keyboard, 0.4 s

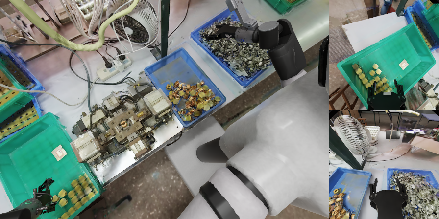R 225 607 579, -53 59 61, 74 -2 67, 70. L -413 659 -110, -23 96 14, -15 -18 97, 70. Camera 736, 0 95 31, 100 0 0

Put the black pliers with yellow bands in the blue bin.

R> x3 L> f1
